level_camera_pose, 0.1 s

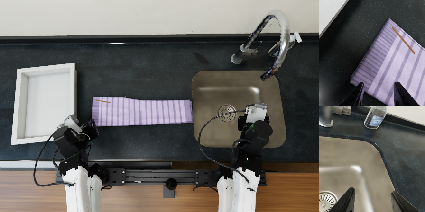R 366 746 162, 48 44 76, 85 -44 -28, 33. L -328 842 131, -2 71 70, 82 -39 42, 34. Camera 915, -3 97 24, 100 3 0
R591686291548544576585456472033 L418711283498571570582461542034

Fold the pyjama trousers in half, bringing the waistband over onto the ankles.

R600680287556541572583469454034 L417709284499570571592472529034
